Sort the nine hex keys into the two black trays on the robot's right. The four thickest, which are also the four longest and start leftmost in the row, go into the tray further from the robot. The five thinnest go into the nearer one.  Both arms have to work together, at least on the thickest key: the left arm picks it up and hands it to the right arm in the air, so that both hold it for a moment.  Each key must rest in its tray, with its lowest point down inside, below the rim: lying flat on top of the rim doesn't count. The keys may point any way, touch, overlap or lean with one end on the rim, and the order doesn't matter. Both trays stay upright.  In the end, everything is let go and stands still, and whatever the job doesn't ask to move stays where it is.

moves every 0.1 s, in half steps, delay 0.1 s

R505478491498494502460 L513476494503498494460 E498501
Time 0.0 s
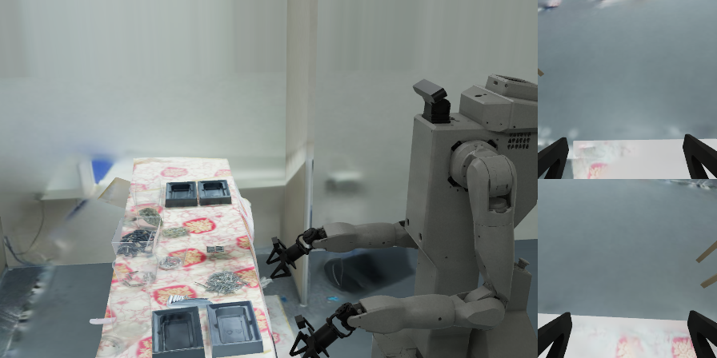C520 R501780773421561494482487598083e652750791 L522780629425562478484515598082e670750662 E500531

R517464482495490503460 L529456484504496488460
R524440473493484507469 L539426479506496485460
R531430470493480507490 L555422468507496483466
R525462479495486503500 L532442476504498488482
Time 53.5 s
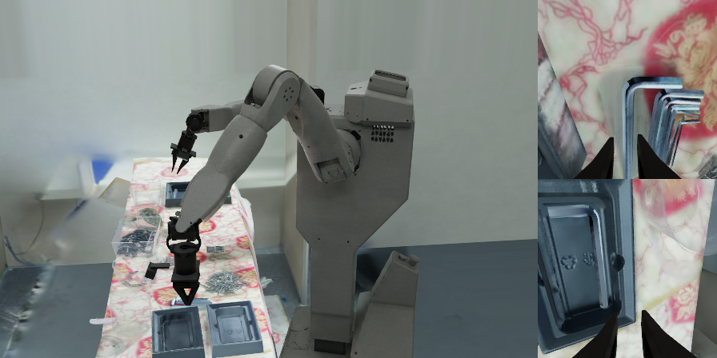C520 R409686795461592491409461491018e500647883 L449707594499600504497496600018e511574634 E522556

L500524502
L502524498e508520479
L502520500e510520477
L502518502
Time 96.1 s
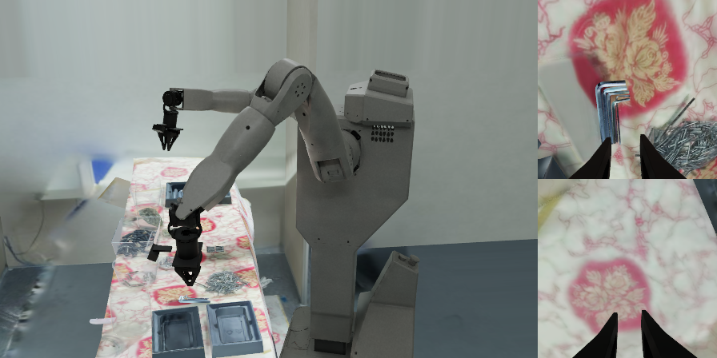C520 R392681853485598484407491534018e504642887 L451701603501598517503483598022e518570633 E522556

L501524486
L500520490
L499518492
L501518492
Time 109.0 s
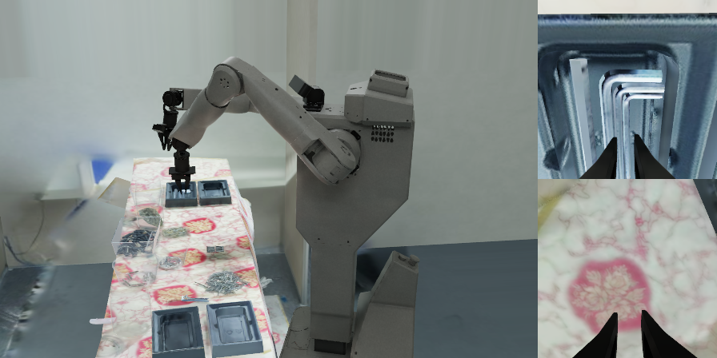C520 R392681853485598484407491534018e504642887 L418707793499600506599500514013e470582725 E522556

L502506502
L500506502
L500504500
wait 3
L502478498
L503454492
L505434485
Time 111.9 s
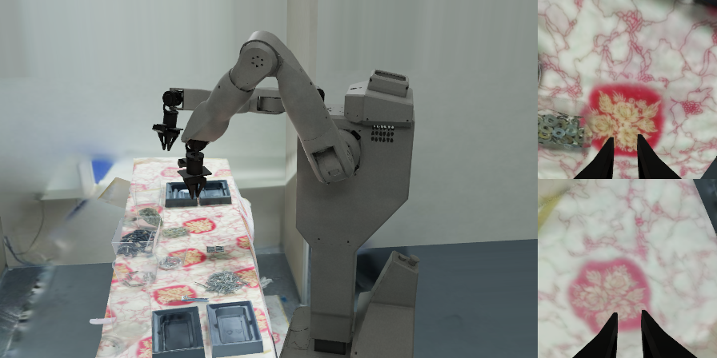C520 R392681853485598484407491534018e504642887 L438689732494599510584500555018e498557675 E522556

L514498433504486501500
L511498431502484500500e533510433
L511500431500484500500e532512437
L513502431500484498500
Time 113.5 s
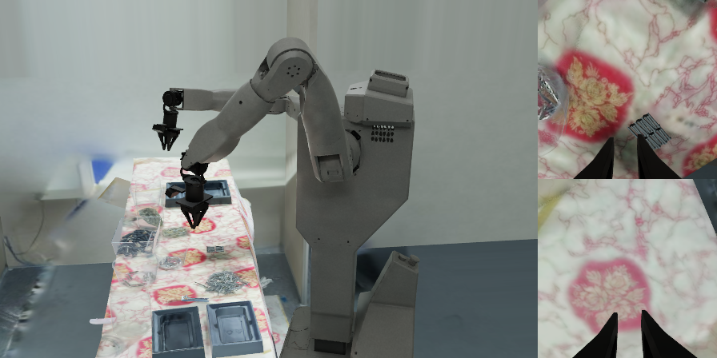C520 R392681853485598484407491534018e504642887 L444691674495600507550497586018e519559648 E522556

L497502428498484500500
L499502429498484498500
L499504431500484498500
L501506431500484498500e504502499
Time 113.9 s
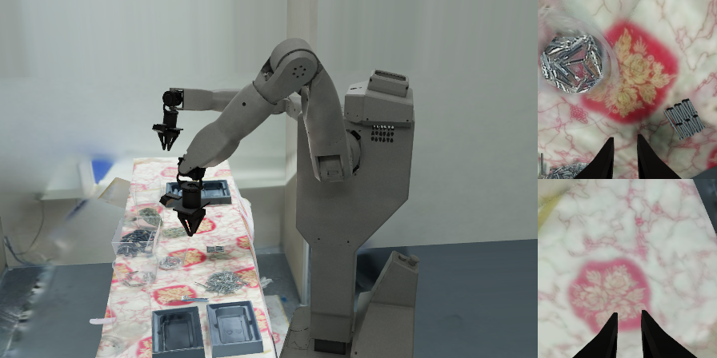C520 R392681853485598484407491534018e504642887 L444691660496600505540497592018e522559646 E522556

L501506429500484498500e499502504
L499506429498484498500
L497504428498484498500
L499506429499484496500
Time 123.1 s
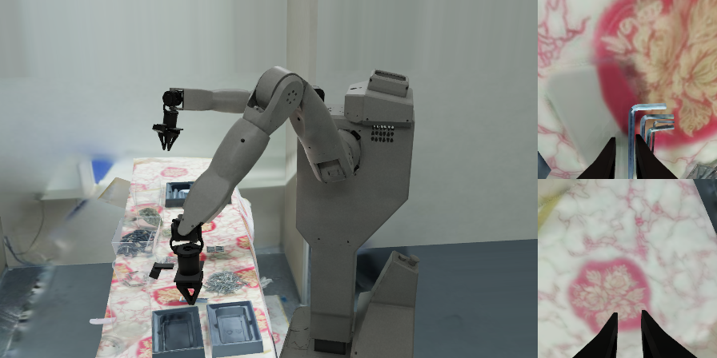C520 R392681853485598484407491534018e504642887 L451711600501600504502496600015e514574632 E522556

L500510502
L500508500
L498508500
L498508498
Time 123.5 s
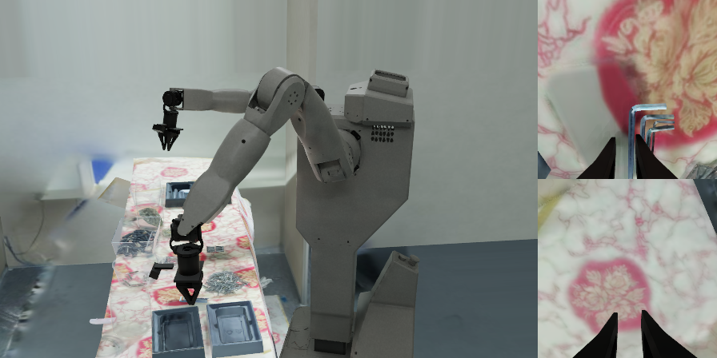C520 R392681853485598484407491534018e504642887 L451711600501600504502496600015e515574631 E522556

L498508500
L498508500
L500508500
L500508500
L498508500
L498508500
L498508500
L500508500500502502495
L498508500500502502495
L498508500500500502494
L498508502502500502495
L500506502502500500495
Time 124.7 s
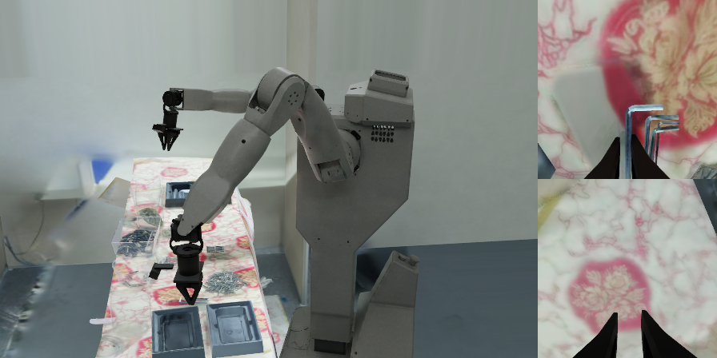C520 R392681853485598484407491534018e504642887 L451711599501600502503498600004e515575631 E522556

L499506506
L499508506
L499508506
L497502506502500500506
L495498505
L493486505
L493472505
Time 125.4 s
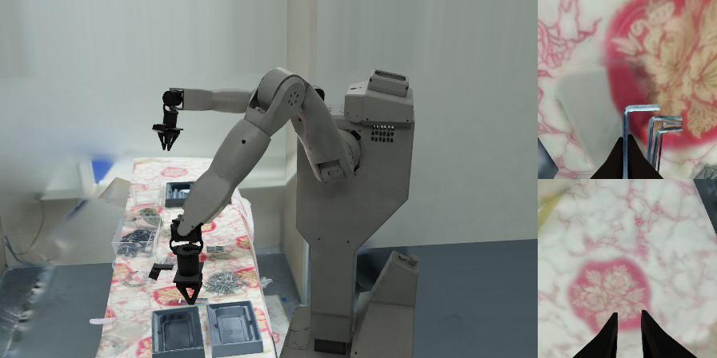C520 R392681853485598484407491534018e504642887 L451710601500600504503496600003e515573631 E522556

L500450500
L503434496
L501430494
L503442494
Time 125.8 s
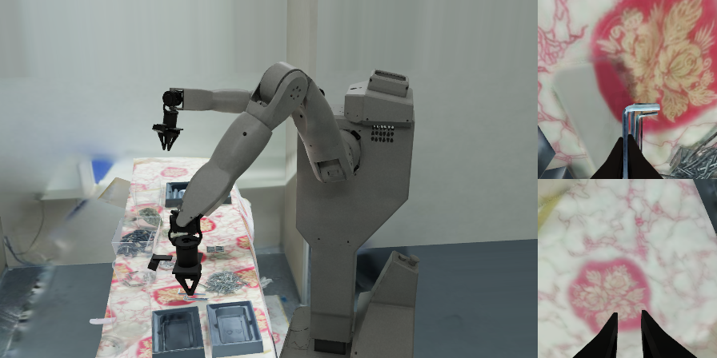C520 R392681853485598484407491534018e504642887 L450700601500600505503495600003e517570634 E522556

L505468495
L505486497
L505496497
L505498497
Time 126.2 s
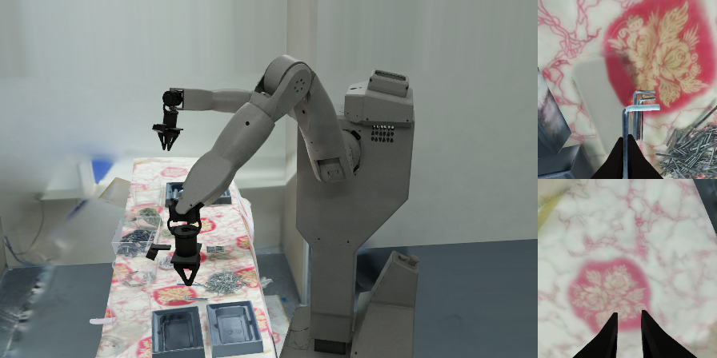C520 R392681853485598484407491534018e504642887 L450697601499600504503496600003e519567636 E522556

L505498497
L505498497
hold
hold
hold
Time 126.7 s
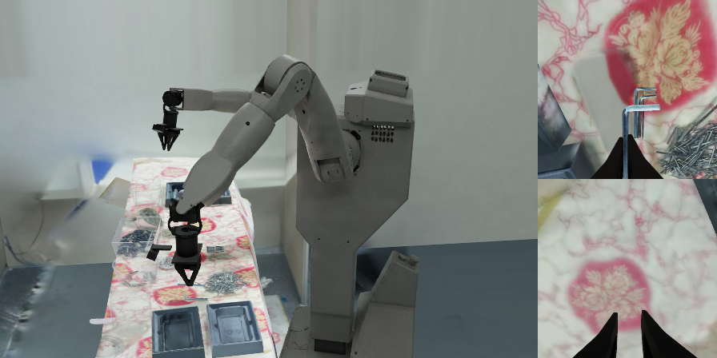C520 R392681853485598484407491534018e504642887 L451697601500600504503496600003e520566637 E522556

hold
L500488520500506502508
L500476543500510502500
L497466560501514504500
L494462566499516504500
L493470570499516504500e513468541
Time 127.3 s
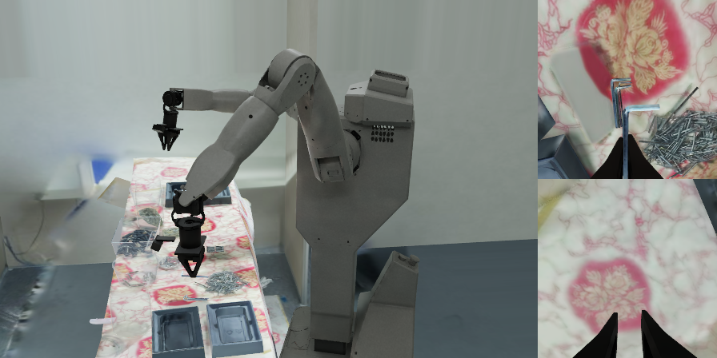C520 R392681853485598484407491534018e504642887 L452692610500600504510496599003e522562641 E522556

L495478572499516504500e509472540
L495486570499516504500
L496492575502516502500
L495496572501516504500
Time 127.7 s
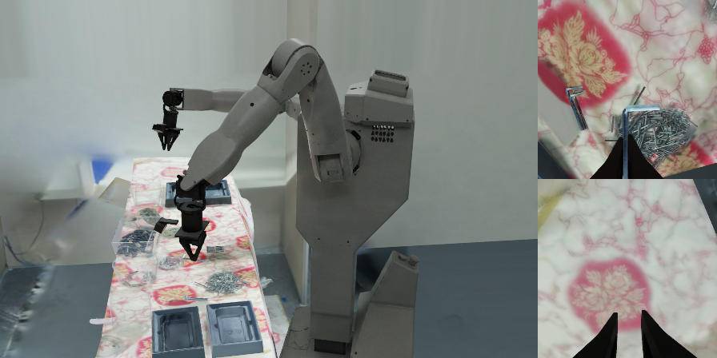C520 R392681853485598484407491534018e504642887 L451689624498600505521495598003e524557647 E522556

L495500572499516504500
L497500573499516504500
L496500575500516502500
L495500572499514504500
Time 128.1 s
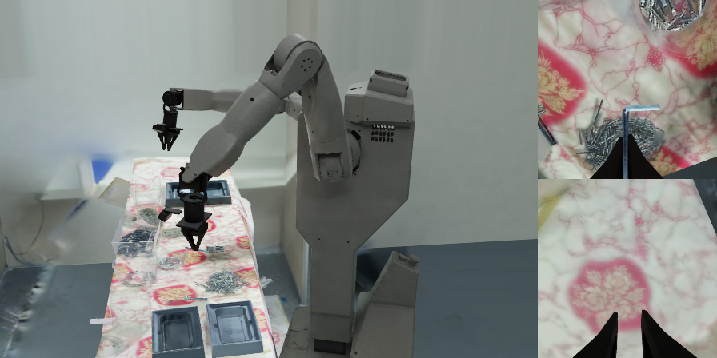C520 R392681853485598484407491534018e504642887 L450688641497600506534496594003e526555650 E522556

L495500572499514504500e508500501
L497500573502514502500e509502496
L494500574502516502500
L497504571502514502500
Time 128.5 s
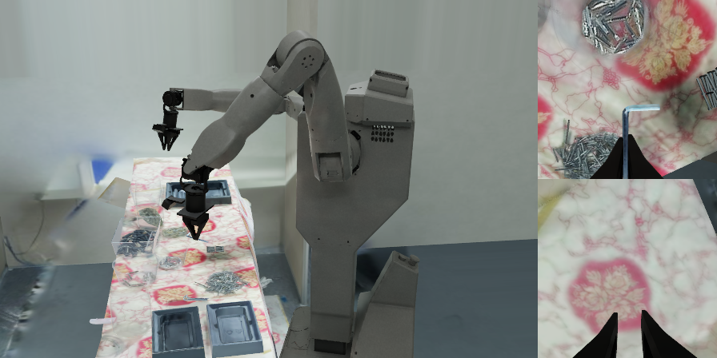C520 R392681853485598484407491534018e504642887 L449687653495600506542496591003e526554652 E522556

L497504573502514502500
L497504573500514502500
L495502572499516504500e494506501
L499504573499516504500e493508495
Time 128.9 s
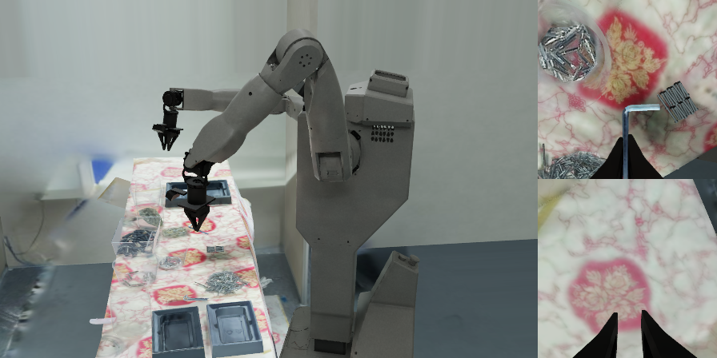C520 R392681853485598484407491534018e504642887 L447686670493600507553497585003e525553654 E522556

L499506571502514502500
L499506571502512500500
L497506573500514502500
L499508571500514502500e479508506
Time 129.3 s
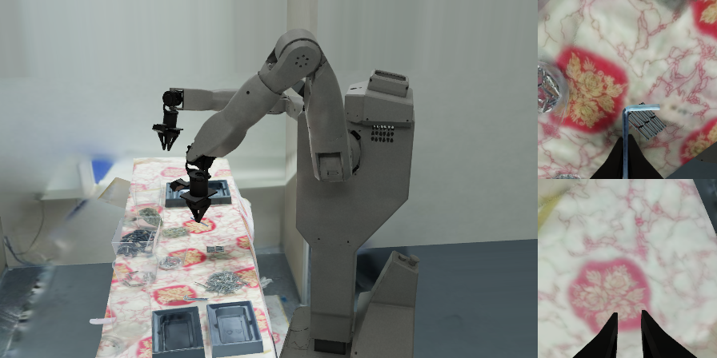C520 R392681853485598484407491534018e504642887 L446686682492599509560497580003e523553655 E522556

L501508571500514502500e479510502
L499506571500514502500
L499508571502514500500
L499508571500514500500
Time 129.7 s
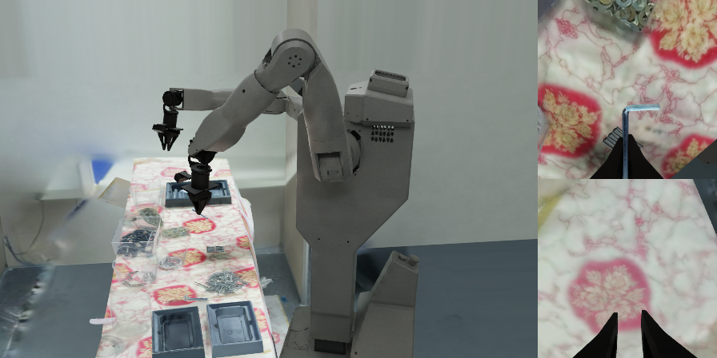C520 R392681853485598484407491534018e504642887 L446686699492599511569498573003e518554658 E522556

L498508569500514502500
L499508571500516502500e467512512
L499508571500516502500e466516508
L499508573500516500500
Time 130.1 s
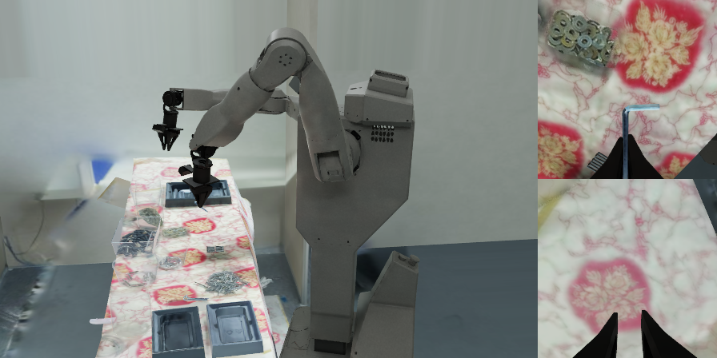C520 R392681853485598484407491534018e504642887 L446685714491599512577499564003e512554663 E522556

L498510569498514500500
L498510569498516500500
L495508570498516500500e461510534
L497508571498516500500e460514531
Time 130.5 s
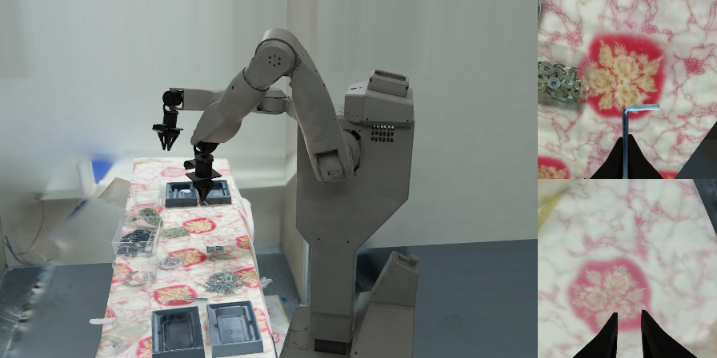C520 R392681853485598484407491534018e504642887 L445686728492599512583499555003e505555668 E522556

L497510571498516500500
L496510568498516500500
L495510570498518500500
L497510571498518498500
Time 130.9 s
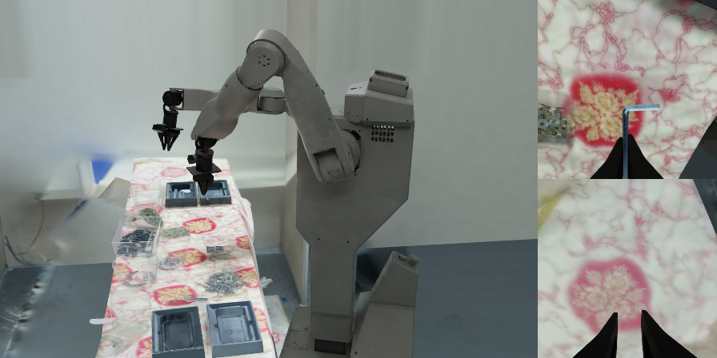C520 R392681853485598484407491534018e504642887 L444686740493599513588500547003e500556675 E522556

L499510571498516498500
L499510573498516500500
L499510573498518500500
L497510573496518499500
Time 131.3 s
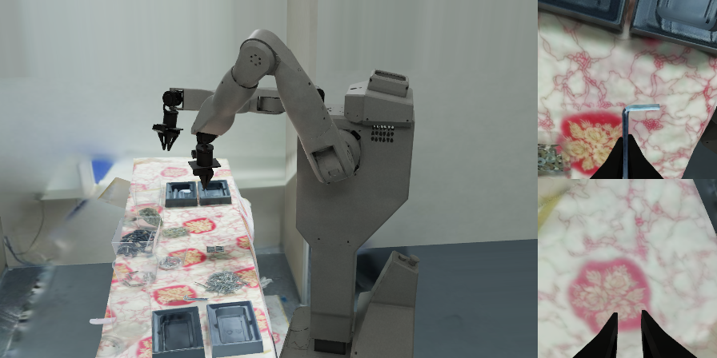C520 R392681853485598484407491534018e504642887 L444686756495599512594500534003e494558686 E522556

L497510573498516500500
L496510575498516500500e470518551
L499510573498518500500
L497512573498516500500
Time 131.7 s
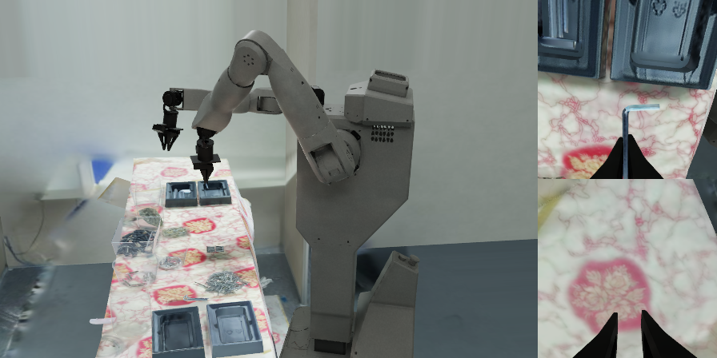C520 R392681853485598484407491534018e504642887 L443686769497599512597500524003e489559695 E522556

L499512573498516500500
L498510575498518500500
L498510575498518500500
L496512575498516500500
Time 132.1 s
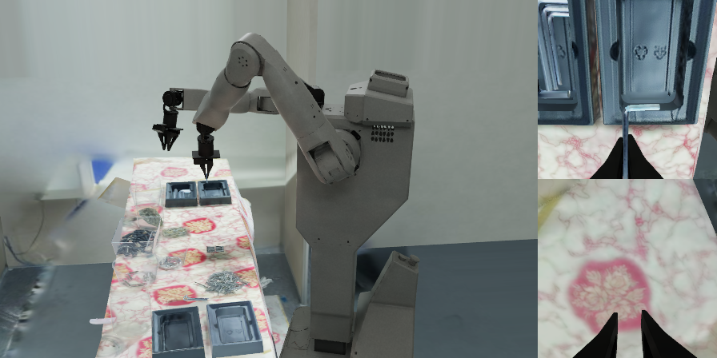C520 R392681853485598484407491534018e504642887 L442686785498599511599501512003e485563706 E522556

L498516575498518500500e487522569
L500536565498516500500e480530565
L501552559500514500500
L503568539500508498500
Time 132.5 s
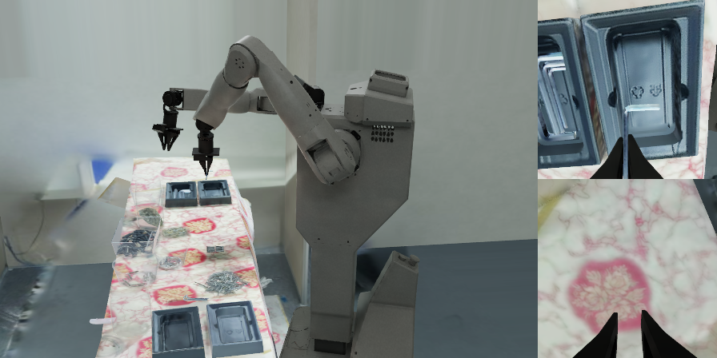C520 R392681853485598484407491534018e504642887 L442691797499599511600501502003e481567716 E522556

L503570519
L503556507
L503546505
L502540502
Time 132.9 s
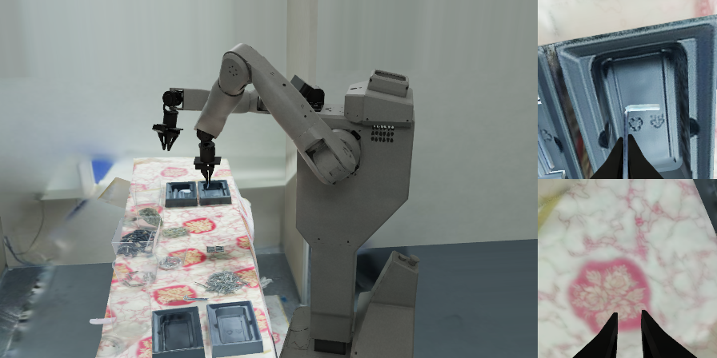C520 R392681853485598484407491534018e504642887 L442701799500599511600500501003e477573721 E522556

L502536502
L502532502
L504522503
L502520502
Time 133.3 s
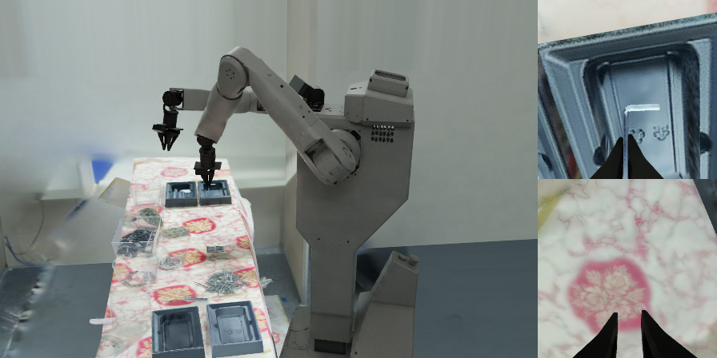C520 R392681853485598484407491534018e504642887 L442705799500599510600500501003e475575722 E522556

L500518502
L502522502
L502524502
L502524502e486520499
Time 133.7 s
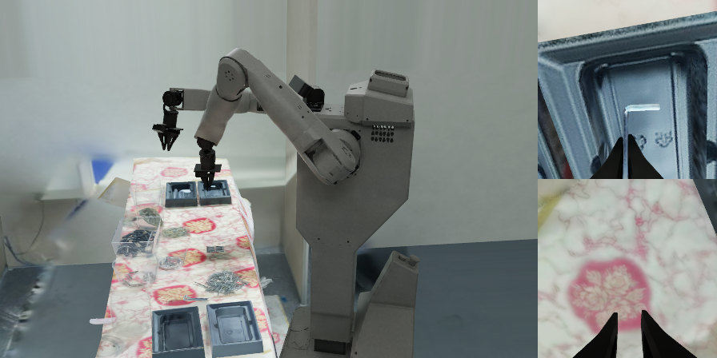C520 R392681853485598484407491534018e504642887 L442707799500599511600500501003e474576723 E522556

L502516502500500500514e488516498
L502510502500500500508
L500506502
L500504502
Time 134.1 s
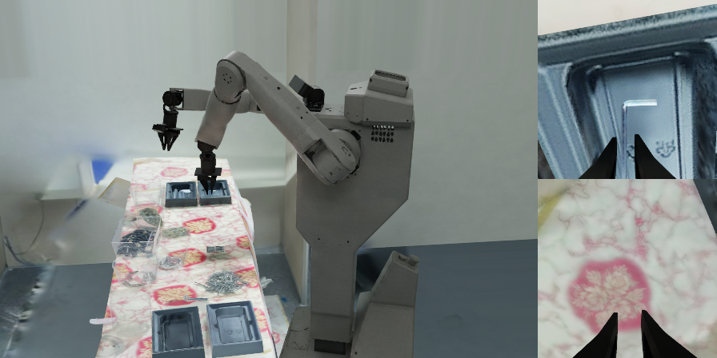C520 R392681853485598484407491534018e504642887 L443710798500600510600499501012e473578723 E522556

L500504502
hold
hold
hold
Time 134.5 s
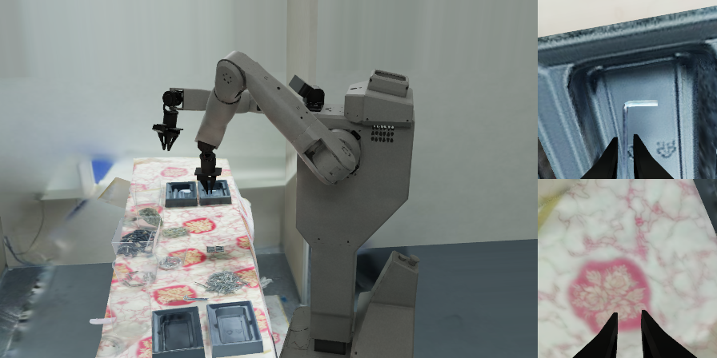C520 R392681853485598484407491534018e504642887 L442709799500599510600500501012e474576722 E522556

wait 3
L501478496
L503452492
L503432484
L500424480
L501436464502494500507
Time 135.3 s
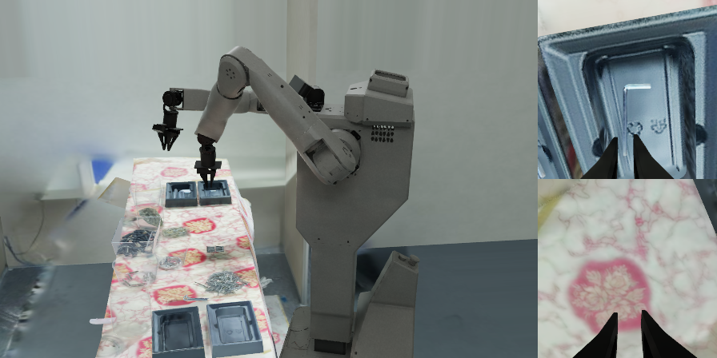C520 R392681853485598484407491534018e504642887 L443697796499599511600501501013e478571716 E522556

L501448449502490500507
L503466438500484500505
L499478429500480500500
L500490425502480500500
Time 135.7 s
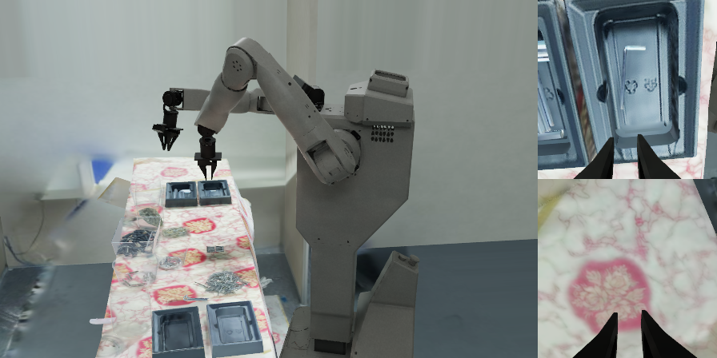C520 R392681853485598484407491534018e504642887 L443690786498599511600501510018e482565708 E522556

L500496425502482498500
L502498425502482498500e524484449
L499496427502482500500e525484452
L501496427502482500500
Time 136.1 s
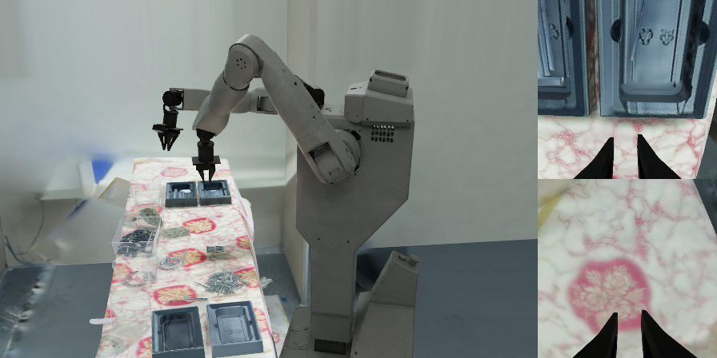C520 R392681853485598484407491534018e504642887 L443690769497599511597500524018e487561696 E522556

L501496429502482500500
L499498427502482500500
L499498427502482500500
L501496429502482500500
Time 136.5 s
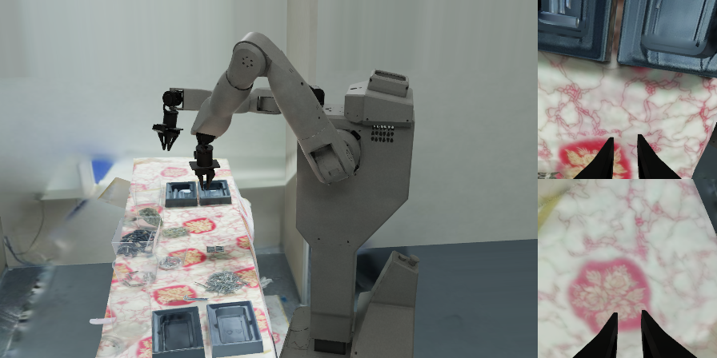C520 R392681853485598484407491534018e504642887 L443689756496599511594500534018e491559687 E522556

L501496429502482500500
L501496429502482500500
L501498429502482500500e524504435
L501498429502482500500e524506433
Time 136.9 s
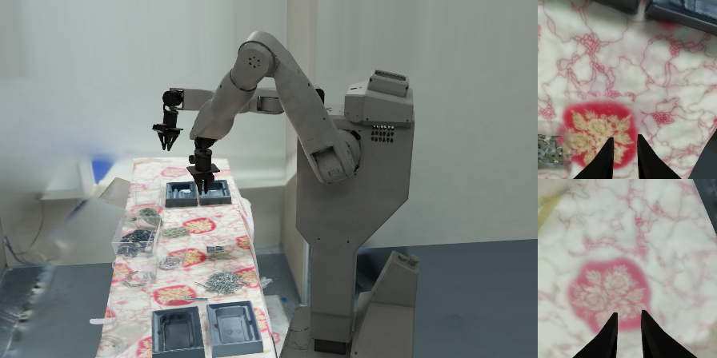C520 R392681853485598484407491534018e504642887 L443689740493599511588501547018e496558675 E522556

L503500429504480499500
L501500427502480498500
L501500431502482500500
L501500431502482500500
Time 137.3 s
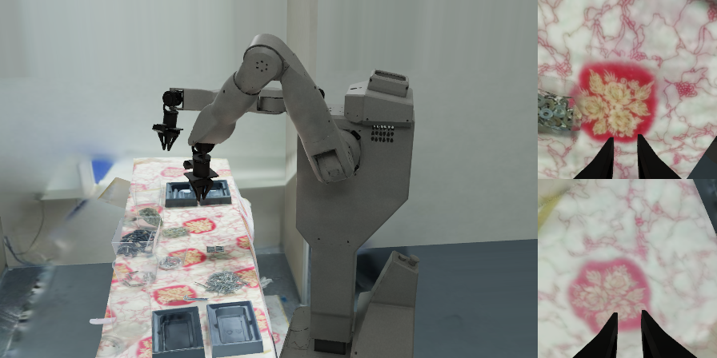C520 R392681853485598484407491534018e504642887 L443689727492599511582500557018e501559665 E522556

L503500429502482498500
L503500429500484498500
L502500431500484498500
L502500431500484498500
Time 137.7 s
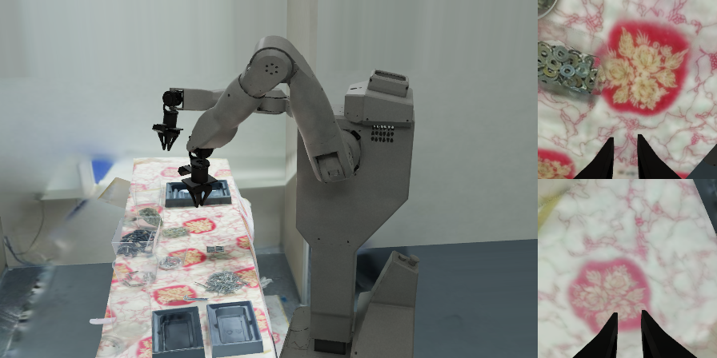C520 R392681853485598484407491534018e504642887 L443689713492599510575499566018e507559657 E522556

L501502429500484498500
L501502429498484498500
L502502431500484498500e529498485
L502502431500484498500e528496489
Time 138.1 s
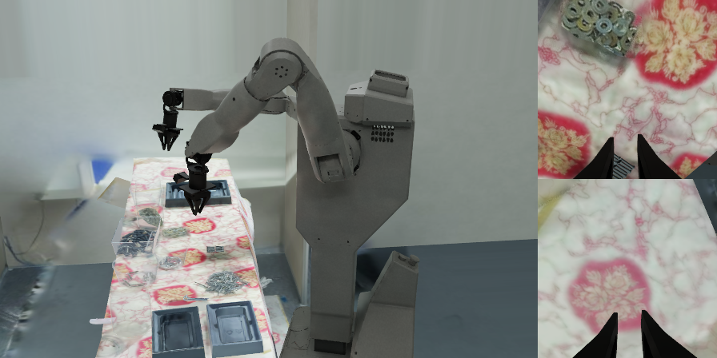C520 R392681853485598484407491534018e504642887 L444689698493599509567498575018e513559651 E522556

L501502429498484498500
L501502431498484498500
L499502431500484498500
L501504429500484498500
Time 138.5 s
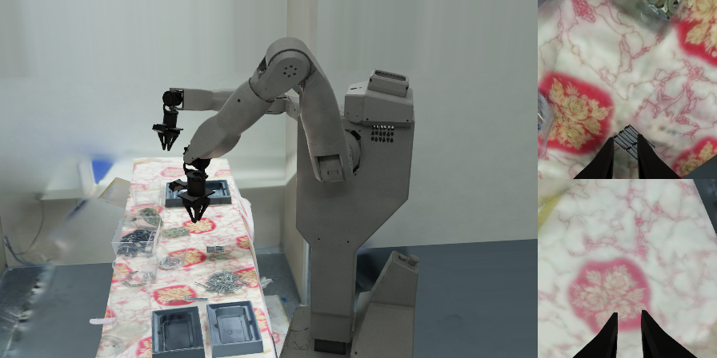C520 R392681853485598484407491534018e504642887 L444690684494600507558498582018e517559649 E522556

L501504431500484498500e519498495
L501504431500484498500e516496503
L499504429498484498500
L499500429498484500500
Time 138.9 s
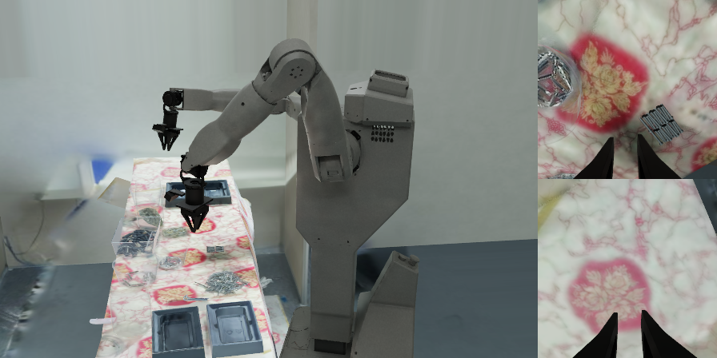C520 R392681853485598484407491534018e504642887 L445691670496600506548497588018e521559646 E522556

L499502429500482498500
L501502429500482498500
L499504429500484498500e504500503
L501506429500484498500e499500506
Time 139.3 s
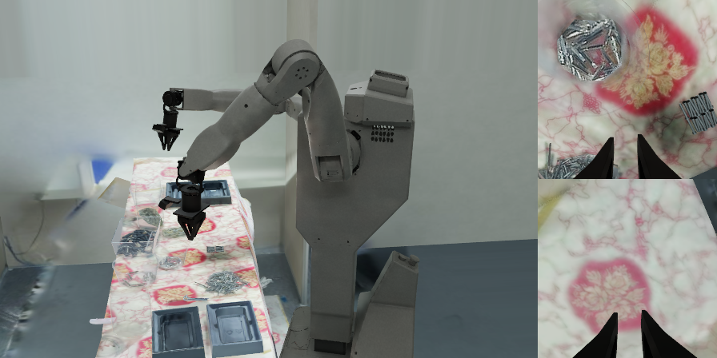C520 R392681853485598484407491534018e504642887 L445691656497600506537496593018e523559644 E522556

L499506427498484498500
L499504429498484498500
L501506429498484498500
L501508427498484498500
